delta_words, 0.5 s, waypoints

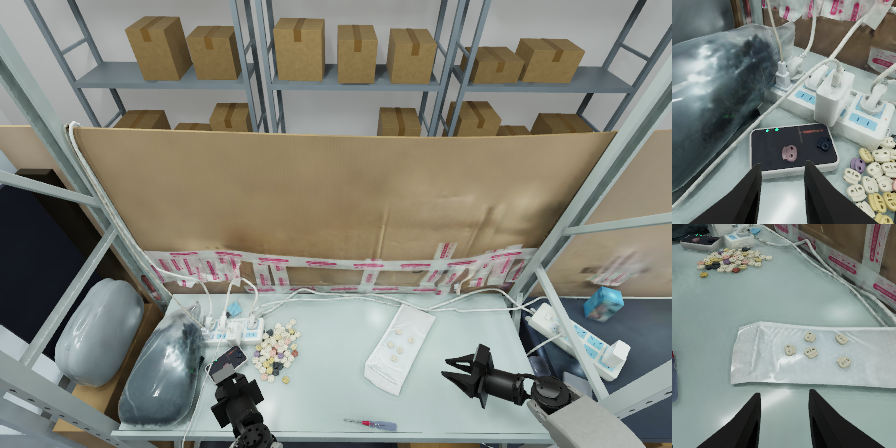R 279 812 319, -78 43 45, 50 0 86, 29. L -253 830 301, -54 38 75, 82 1 58, 26. Base. Camera 944, 1 71 71, 100 -1 0

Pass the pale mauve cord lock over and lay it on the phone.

R down 1 near 1 tipaway 0 open 1 L right 14 down 4 near 4 tipnear 1 cw 1 tipright 1 open 1 B500500500
